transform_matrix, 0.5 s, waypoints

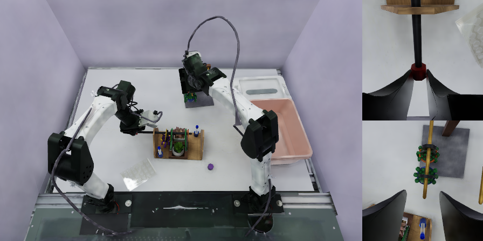R 451 -42 198, 69 14 -71, 20 -98 0, 53. L 272 201 125, -1 -35 -94, -100 4 0, 22. Camera -174 6 948, 52 0 -86, 0 -100 0
right matrix: 0.699 0.195 0.688 0.451 0.140 -0.981 0.137 -0.042 0.701 0.001 -0.713 0.198; gripper: 0.053
left matrix: -0.037 -0.999 -0.014 0.272 -0.936 0.039 -0.349 0.201 0.349 0.000 -0.937 0.125; gripper: 0.022

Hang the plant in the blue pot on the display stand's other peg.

right matrix: 0.699 0.120 0.705 0.459 0.095 -0.993 0.075 -0.045 0.709 0.014 -0.705 0.190
left matrix: -0.034 -0.999 -0.021 0.271 -0.935 0.039 -0.353 0.199 0.354 0.007 -0.935 0.126; gripper: 0.000
